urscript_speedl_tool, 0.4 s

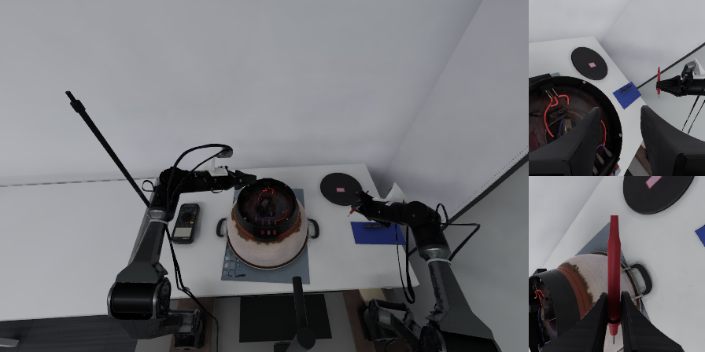R 285 641 412, -33 73 60, 66 63 -40, 9. L -61 532 446, 84 39 37, 54 -62 -57, 34. Camera 891, -2 76 65, 100 2 0

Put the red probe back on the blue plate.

speedl(in_tool([0.046, 0.107, 0.040, -0.35, 0.05, 0.58]), a=5) # right
rq_move(255) # right
speedl(in_tool([0.000, -0.002, 0.001, 0.00, 0.00, 0.00]), a=5) # left
rq_move(156) # left
